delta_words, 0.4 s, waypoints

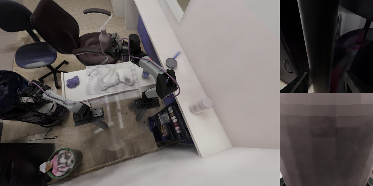R -142 553 540, -99 8 15, 15 1 99, 65. L -836 1008 251, -74 23 -63, -65 -1 76, 42. Camera 899, 11 91 39, 99 -12 0

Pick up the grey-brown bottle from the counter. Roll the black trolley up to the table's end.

R right 0 close 10 L right 3 down 8 near 3 tipnear 1 tipright 1 open 1
